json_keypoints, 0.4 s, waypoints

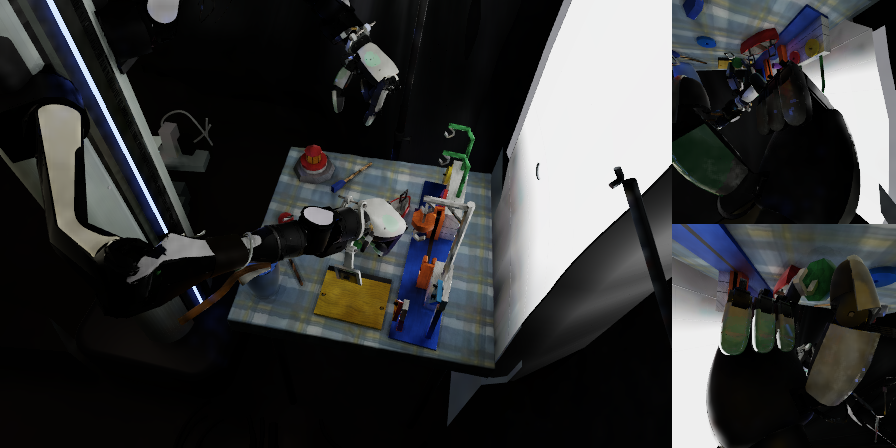R 439 -27 41, -42 50 -76, -80 -59 5, 35, tips 49 108 69, 59 54 81, 27 85 -4, 45 78 -12, 57 81 -32. L 372 239 157, -28 -83 -49, 96 -26 -10, 56, tips 35 -114 75, 40 -36 83, 18 -76 6, 34 -76 -8, 48 -75 -21. Camera 505 -573 815, -13 59 -79, 98 21 0
{"right": {"points": [488.7, -87.3, 132.2, 460.9, -10.9, 39.7, 416.6, -43.7, 42.4], "thumb": [49.3, 107.5, 69.2], "index": [59.1, 54.1, 80.5], "middle": [27.1, 85.0, -4.5], "ring": [45.0, 78.1, -12.1], "little": [56.7, 80.6, -31.7]}, "left": {"points": [405.3, 337.7, 215.8, 408.5, 228.8, 152.8, 335.9, 248.6, 160.4], "thumb": [35.1, -114.3, 75.0], "index": [39.5, -35.7, 82.9], "middle": [18.4, -76.1, 5.5], "ring": [33.7, -75.6, -7.8], "little": [48.5, -75.3, -21.1]}}

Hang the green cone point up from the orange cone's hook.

{"right": {"points": [462.6, -104.5, 129.7, 451.3, -25.5, 38.0, 414.3, -39.9, 38.7], "thumb": [49.3, 107.6, 69.2]}, "left": {"points": [405.5, 337.5, 216.0, 411.3, 227.9, 152.9, 333.5, 249.0, 160.9], "thumb": [35.1, -114.0, 75.0], "index": [39.6, -36.2, 82.8]}}
